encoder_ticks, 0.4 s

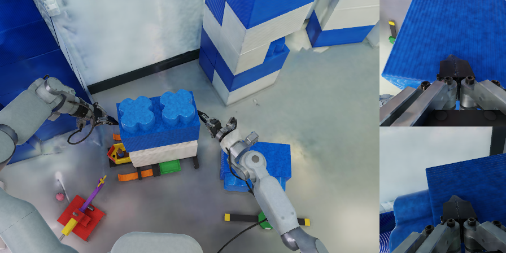R joints -44 51 -5 91 135 -15 6, 619 -76 398, 73 66 -16, -17 -5 -98, 0. L joints 128 51 -51 -67 91 6 -60, 554 228 400, 3 -64 -77, 95 24 -17, 0. Camera 52 -42 1570, 40 0 -92, 4 -100 2
1552,2631,1996,3080,3580,1874,2112,0,3508,2632,1473,1285,3080,2116,1368,0

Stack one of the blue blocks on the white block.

1563,2642,1990,3071,3578,1864,2110,0,3519,2641,1461,1303,3070,2119,1359,0
